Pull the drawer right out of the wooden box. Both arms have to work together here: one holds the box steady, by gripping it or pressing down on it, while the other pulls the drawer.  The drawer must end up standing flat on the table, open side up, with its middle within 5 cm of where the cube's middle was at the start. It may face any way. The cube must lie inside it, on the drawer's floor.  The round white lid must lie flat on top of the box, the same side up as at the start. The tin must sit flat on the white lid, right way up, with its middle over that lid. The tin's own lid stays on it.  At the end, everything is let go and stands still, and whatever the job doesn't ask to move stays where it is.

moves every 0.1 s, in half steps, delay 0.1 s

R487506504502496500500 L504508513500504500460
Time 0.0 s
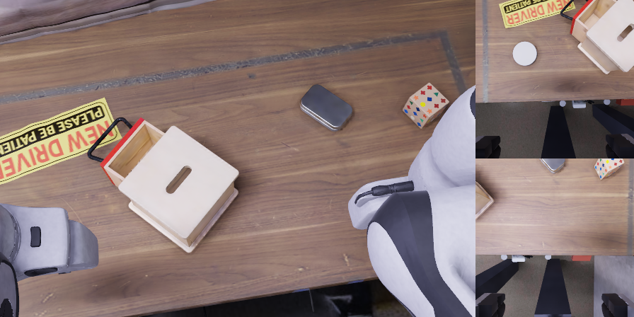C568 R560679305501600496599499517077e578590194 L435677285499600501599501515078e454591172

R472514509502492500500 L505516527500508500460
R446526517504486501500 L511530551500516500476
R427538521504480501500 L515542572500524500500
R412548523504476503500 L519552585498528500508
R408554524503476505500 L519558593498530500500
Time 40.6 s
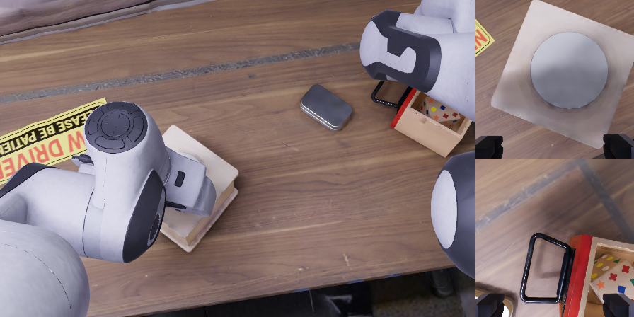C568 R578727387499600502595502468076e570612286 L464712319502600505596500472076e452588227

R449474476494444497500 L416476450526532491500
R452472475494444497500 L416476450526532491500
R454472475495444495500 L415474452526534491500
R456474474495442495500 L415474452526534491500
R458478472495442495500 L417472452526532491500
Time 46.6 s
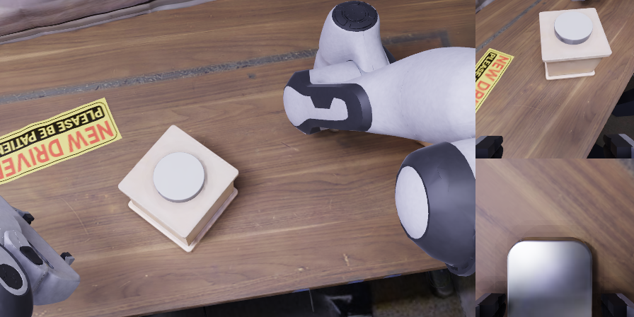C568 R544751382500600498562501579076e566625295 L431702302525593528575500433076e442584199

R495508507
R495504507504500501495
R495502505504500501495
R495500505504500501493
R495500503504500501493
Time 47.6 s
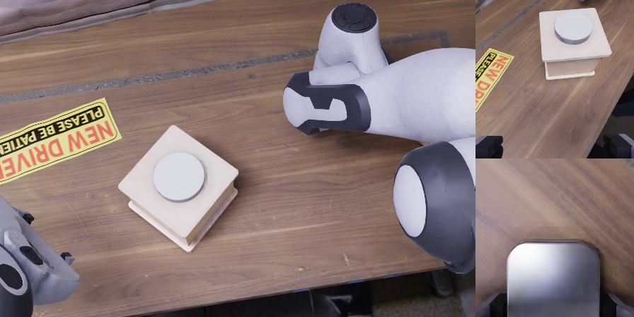C568 R544752383500600498562501578063e565625296 L431702302525593528575500434076e442584199

R496470501
R484452489
R470434476
R453426459
R440426440
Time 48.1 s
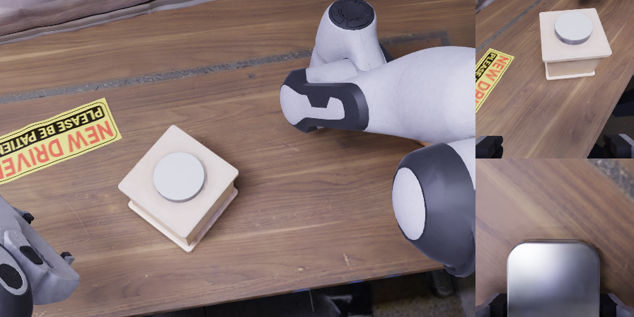C568 R541747384500600502562499579063e564623294 L431702302525593528575500434076e442584199

R435428425
R434432419
R438434417
R440434418
R442434418
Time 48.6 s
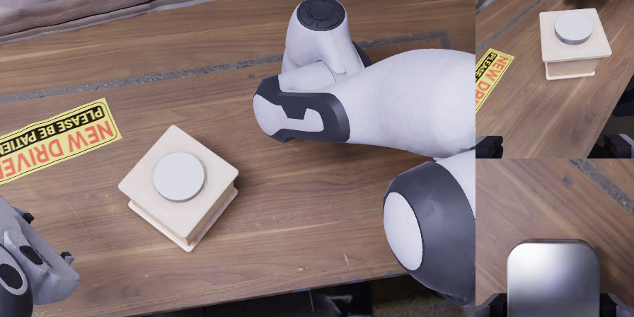C568 R527737376500600502562498579063e559615287 L431702302525593528575500434076e442584199

R442434418
R442434418
R442436418
R443436420
R443438420
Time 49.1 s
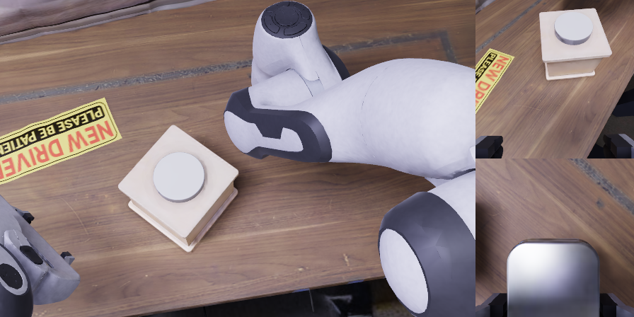C568 R514728367500600502562498579063e556608280 L431702302525593528575500433076e442584199

R443438420
R443438420
R443440420
R443442420
R444444418
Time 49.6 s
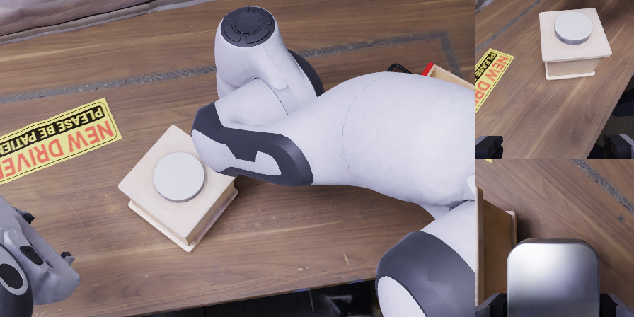C568 R500719357500600502561498579063e553603273 L431702302525593528575500433076e442584199

R442446418
R442450418
R442454418
R442462420
R447470423
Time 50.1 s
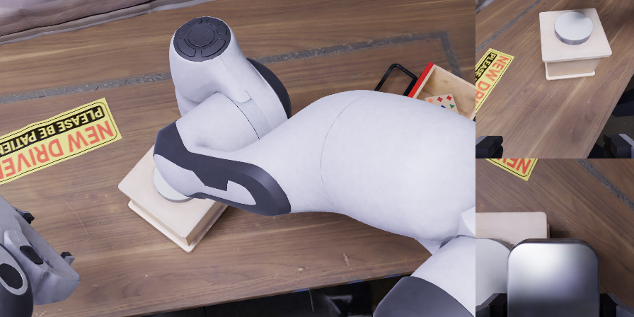C568 R486712347500600502562498579063e550599267 L431702302525593528575500433076e442584199

R463478436
R474492444
R482500452
R486506455
R487508459
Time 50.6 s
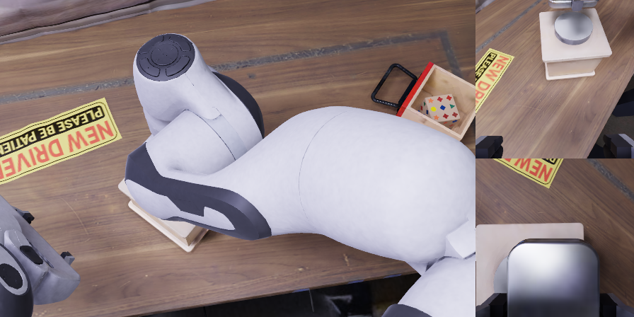C568 R478711340500600501562499579063e548599265 L431702302525593528575500433076e442584199

R488508463
R493512470
R496514475
R498518479
R500520480
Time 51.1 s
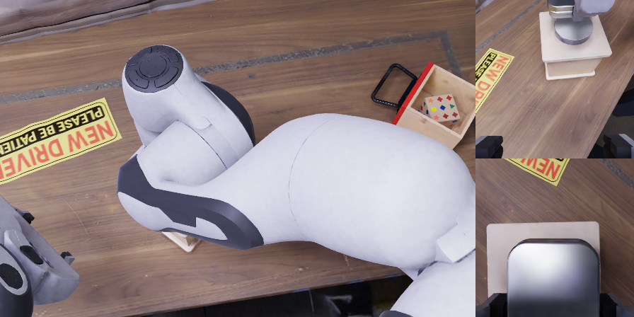C568 R476712337500600500562499578063e547599265 L431702302525593528575500433076e442584199

R499518482
R499514484
R501508486
R503504486
R505502487
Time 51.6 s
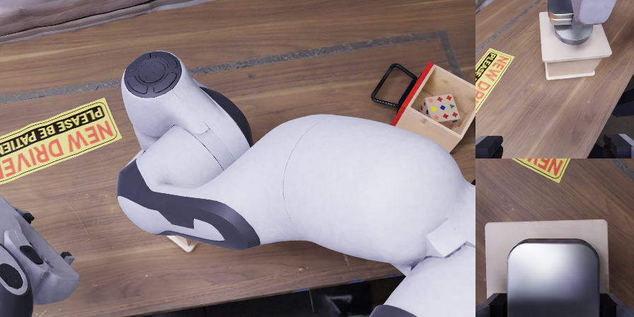C568 R475715336500600500562500578063e546600265 L431702302525593528575500433076e442584199

R505502487
R505502487
R505502487
R505502487
R504500489
R504498491
R503496494
R505494497
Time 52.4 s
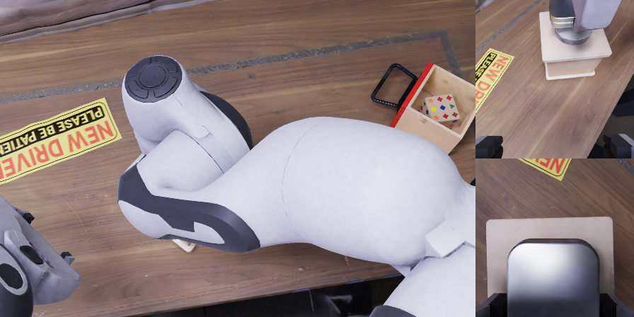C568 R475716335500600499562500578063e546600265 L431702302525593528575500433076e442584199

R505492497
R505492497
R505492497
R505492497
R505492497
R505494497
R505494497
R504496499
R504496499
hold
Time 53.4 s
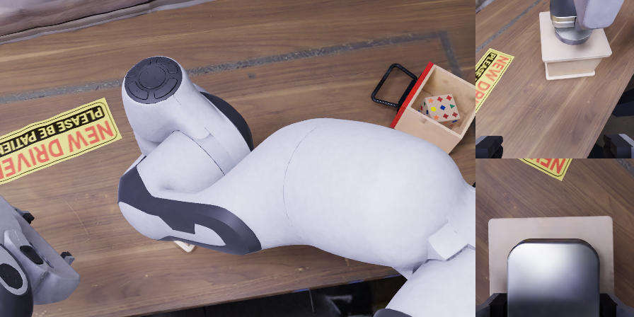C568 R476715335500600500562500579063e546599265 L431702302525593528575500433076e442584199

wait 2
R502508502
R501516504
R499524504
R499530506
R497532508
R496532509
R496530509
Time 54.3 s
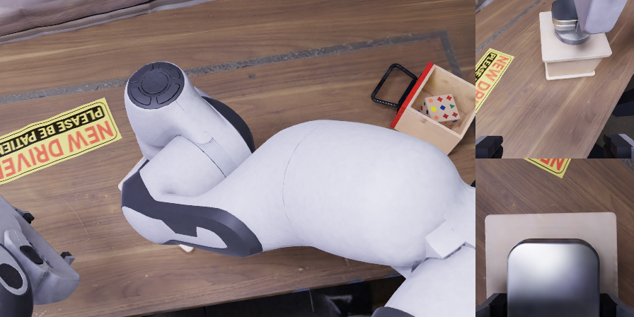C568 R476718334500600500562500579063e546600266 L431702302525593528575500433076e442584199

R496528509
R496522511
R498518512
R498514512500500498515
R498514512500500498515
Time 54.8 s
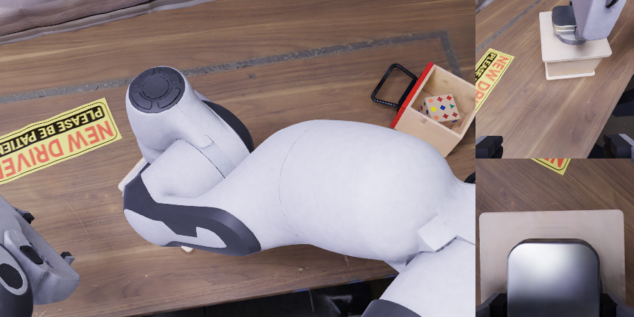C568 R476719334500600500562500579067e545601266 L431702302525593528575500433076e442584199

R498512512500500498511
R496512511
R496512511
R496512511
R496512509
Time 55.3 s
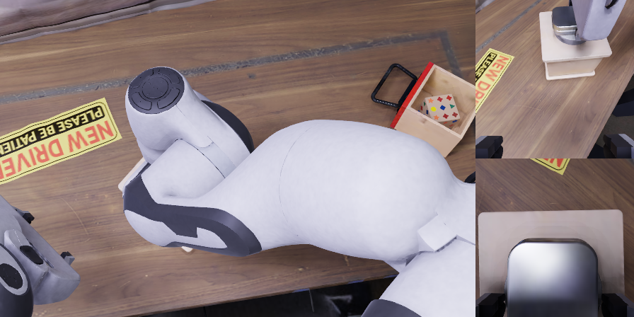C568 R476719334500600500562500579077e546600266 L431702302525593528575500433076e442584199

R496512509
R496500511
R496486511
R498462510
R500438510
R516424503
R529416495
R551430487
R567446476494498501500
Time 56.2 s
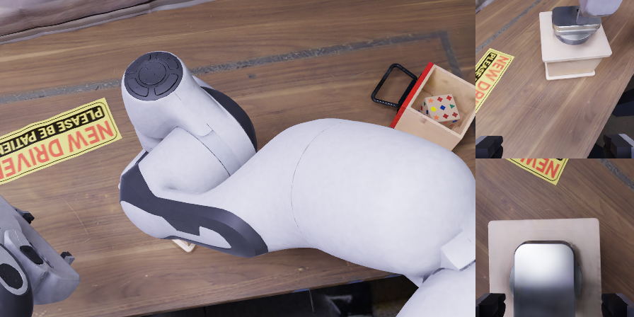C568 R478708336501600503563497578077e549597261 L431702302525593528575500433076e442584199

R581464468494498501500
R582474464494496501500
R565480467494496501500
R554482471493496503500
R544484473495496503500
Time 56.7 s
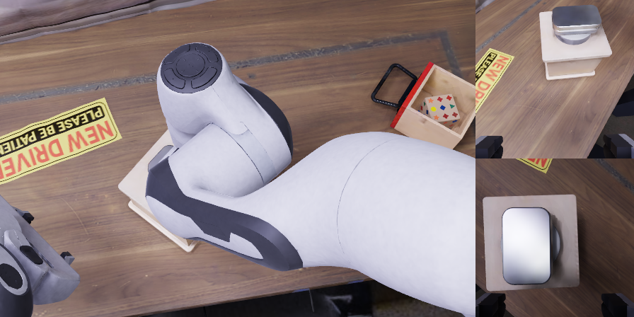C568 R491704333502600502563498577077e555591254 L431702302525593528575500433076e442584199

R539486479495496503500
R534486480495496503500
R528488483495496503500
R519490487497496504500
R519490487
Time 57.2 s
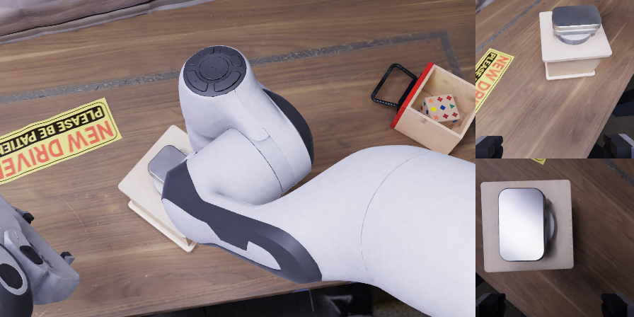C568 R496702331502600501563498577077e557589250 L431702302525593528575500433076e442584199

R518492489497496504500
R520490489497496504500
R520490489497496504500
R516492491497496504500
R510494492497496504500
